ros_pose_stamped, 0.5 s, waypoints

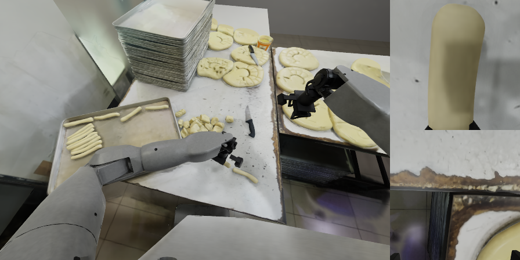R 572 -377 251, 13 -5 -99, 99 -9 13, 65. L 390 -51 63, -1 0 -100, -88 48 1, 20. Base. Head 2 60. Camera 157 64 765, 50 2 -87, 4 -100 0
right_pose: {position: {x: 0.5717, y: -0.3774, z: 0.2512}, orientation: {x: 0.736, y: 0.673, z: 0.031, w: 0.063}}
right_gripper: {position: 0.0654}
left_pose: {position: {x: 0.3902, y: -0.0508, z: 0.0628}, orientation: {x: 0.510, y: -0.860, z: -0.004, w: 0.003}}
left_gripper: {position: 0.0203}
base: {forward: 0.0000, left: 0.0000, turn_left: 0.000}
head: {pan: 0.042, tilt: 1.054}

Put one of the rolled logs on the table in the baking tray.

right_pose: {position: {x: 0.5717, y: -0.3772, z: 0.2513}, orientation: {x: 0.736, y: 0.674, z: 0.031, w: 0.063}}
right_gripper: {position: 0.0665}
left_pose: {position: {x: 0.4104, y: 0.0063, z: 0.1039}, orientation: {x: 0.491, y: -0.871, z: -0.003, w: 0.002}}
left_gripper: {position: 0.0170}
base: {forward: -0.0001, left: 0.0001, turn_left: 0.000}
head: {pan: 0.040, tilt: 1.054}
